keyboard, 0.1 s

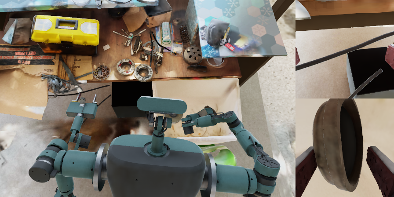R 441 1368 392, 72 62 30, -57 78 -24, 47. L -347 1130 434, 9 34 94, 100 -1 -9, 86. Camera 1100, 1 94 35, 100 -1 0

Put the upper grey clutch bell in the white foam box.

R> f1 x39
